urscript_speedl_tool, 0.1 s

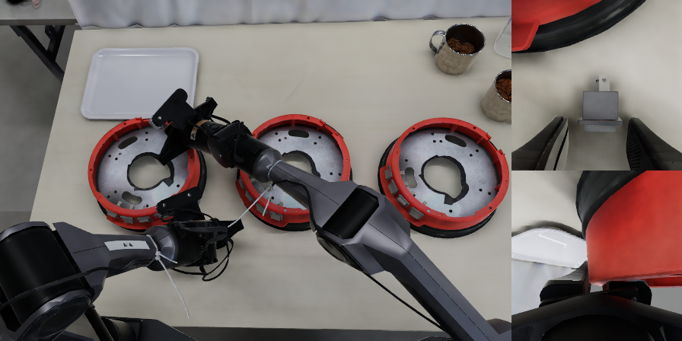R -230 786 435, -65 58 49, -60 0 -80, 13. L -163 833 208, -17 95 26, 93 6 37, 40. Camera 853, -6 92 39, 100 7 0

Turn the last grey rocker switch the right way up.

speedl(in_tool([0.000, 0.000, 0.000, 0.00, 0.00, 0.00]), a=5) # right
rq_move(255) # right
speedl(in_tool([-0.004, -0.003, 0.002, 0.00, 0.00, 0.00]), a=5) # left
rq_move(155) # left
